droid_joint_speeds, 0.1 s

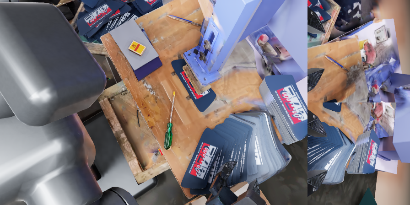R joints 28 -5 -29 -154 11 65 53, 342 -331 186, 76 21 -62, 25 -97 -2, 65. L joints 16 16 22 -150 -17 76 -55, 390 327 196, 72 -22 -66, -32 -95 -4, 67. Camera 135 -197 957, 13 21 -97, 85 -52 0

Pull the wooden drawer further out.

[0.52, 0.04, 0.06, -0.09, -0.46, -0.20, -0.50, 0.76, -0.44, 0.50, -0.64, 0.30, -0.07, 0.40, 0.11, 0.60]
